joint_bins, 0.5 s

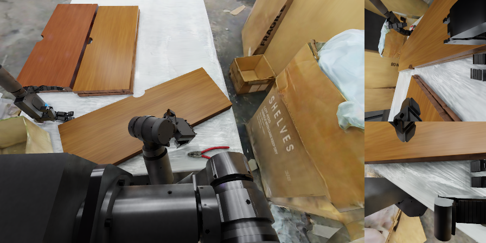R joints -110 125 -152 132 78 118 42, 274 -263 93, -14 61 -78, 16 79 59, 121, tips -61 -29 152, -100 -166 147, -77 -188 143, -6 -90 62. L joints -25 77 -133 67 -138 -77 42, 467 253 114, 46 -86 -20, -58 -12 -81, 121, tips -61 51 146, -91 186 128, -70 213 122, -11 105 32. Camera 27 -297 758, 44 -4 -90, -4 -100 2

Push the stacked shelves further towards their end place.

128 128 128 128 128 128 128 255 128 128 128 128 128 128 128 128 128 128 128 128 130 128 128 127 128 129 128 245 128 128 128 128 128 128 128 128 128 128 128 128
